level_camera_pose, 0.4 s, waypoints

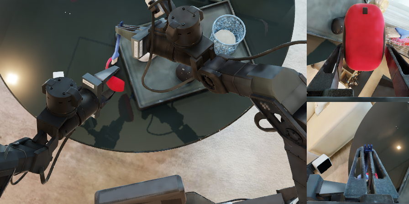R -67 790 346, -84 33 43, 54 57 63, 6. L -93 877 256, 56 50 66, 13 -84 53, 55. Camera 1081, 0 97 23, 100 0 0
R483698337416533543554557563006 L477719314556550566513416553055

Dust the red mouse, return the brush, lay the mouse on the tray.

R483698336416533543554557563000 L477720314555551566513416553014
